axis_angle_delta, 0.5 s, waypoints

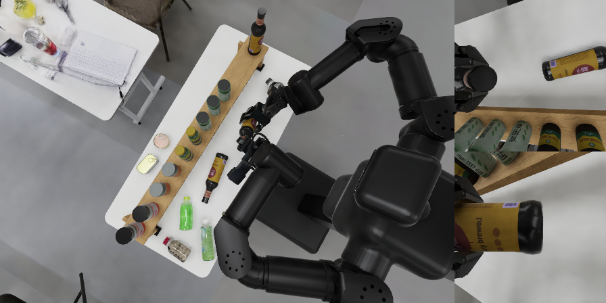R 446 -89 159, 28 55 -79, -94 2 -33, 63. L 421 2 236, 36 -20 -91, 92 -7 38, 30. Camera 397 176 1124, 7 -12 -99, -86 -51 0

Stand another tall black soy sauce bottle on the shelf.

right position: 0.3 -0.9 4.4; rotation: 0.88 -0.08 -0.47 13.6; gripper: 3.8
left position: 1.3 -2.3 6.3; rotation: 0.86 -0.13 -0.50 13.4; gripper: 0.8
